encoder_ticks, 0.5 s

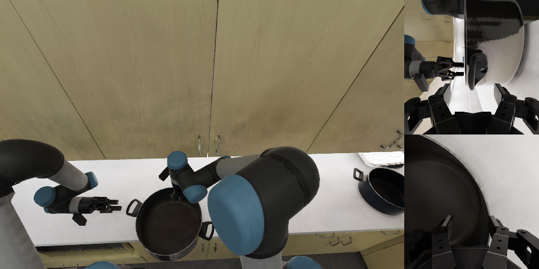R joints -148 -64 119 -145 -91 -23, 370 91 168, 2 0 -100, 82 -58 1, 50. L joints -149 -43 114 -80 -149 -98, 325 395 142, 1 -100 -8, 0 8 -100, 63. Camera -61 19 1074, 67 -3 -75, -2 -100 2
360,1315,3397,399,1017,1784,50,349,1564,3341,1132,351,931,63

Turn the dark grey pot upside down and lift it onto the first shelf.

342,1314,3401,398,1017,1751,50,349,1564,3341,1132,351,931,63
